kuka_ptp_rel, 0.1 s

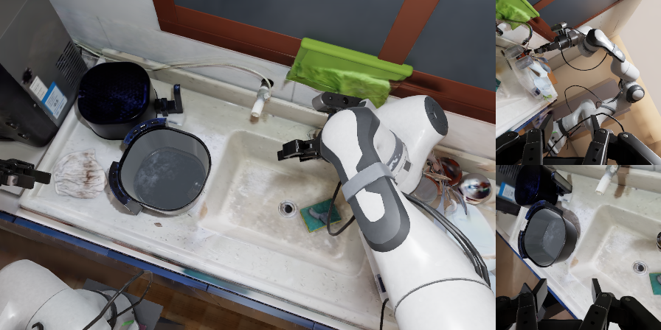R joints 32 -9 -16 -129 40 122 -32, 469 -36 327, -4 59 -81, 43 -72 -54, 60. L joints -16 -68 71 -142 -23 78 35, 210 394 468, 11 -99 -6, -47 -11 88, 51. Camera 87 -59 1193, 35 12 -93, 32 -95 0

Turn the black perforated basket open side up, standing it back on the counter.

R: PTP_REL {A1 0.28, A2 2.38, A3 0.28, A4 2.07, A5 1.41, A6 -0.58, A7 -0.72}
R: GRIP(60.0)
L: PTP_REL {A1 -0.04, A2 0.04, A3 0.00, A4 0.07, A5 -0.04, A6 -0.03, A7 0.02}
L: GRIP(50.5)
